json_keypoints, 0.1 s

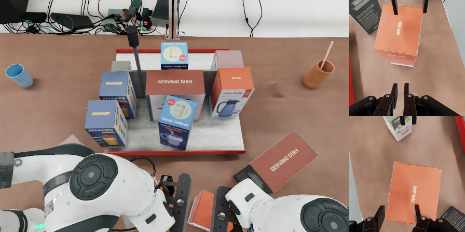R 20 -145 269, 0 17 -99, 98 -18 -3, 52. L 66 6 273, -6 -34 -94, -98 19 -1, 14. Camera 23 10 926, 44 -1 -90, 0 -100 2
{"right": {"points": [20.3, -165.2, 387.2, -15.3, -138.8, 270.0, 55.7, -151.9, 267.8]}, "left": {"points": [72.8, 47.0, 385.6, 49.4, 9.1, 272.9, 83.1, 2.4, 273.3]}}

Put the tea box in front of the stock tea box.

{"right": {"points": [16.3, -214.2, 369.2, -13.7, -191.5, 249.7, 54.1, -216.1, 249.7]}, "left": {"points": [90.7, -0.7, 356.7, 58.9, -38.2, 245.9, 90.5, -49.7, 245.9]}}
